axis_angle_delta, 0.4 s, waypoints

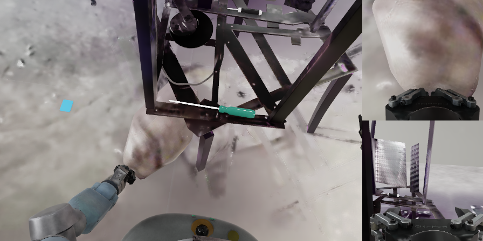R 421 -327 742, 94 26 -23, 27 -96 1, 104. L 345 297 23, 54 -13 -83, -44 -89 -14, 0. Camera 120 59 1384, 32 5 -95, 16 -99 0

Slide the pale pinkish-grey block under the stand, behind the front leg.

left position: 3.8 -2.6 2.2; rotation: -0.54 -0.84 0.05 3.8
